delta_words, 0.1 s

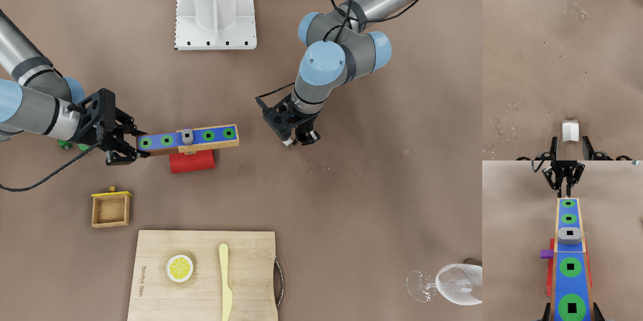R -206 705 340, 64 76 10, 15 0 -99, 49. L 171 776 409, 0 100 0, -59 -1 81, 33. Camera 803, 4 92 39, 100 -4 0

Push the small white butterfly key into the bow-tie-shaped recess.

R right 0 close 41 L left 1 down 5 tipaway 0 close 1
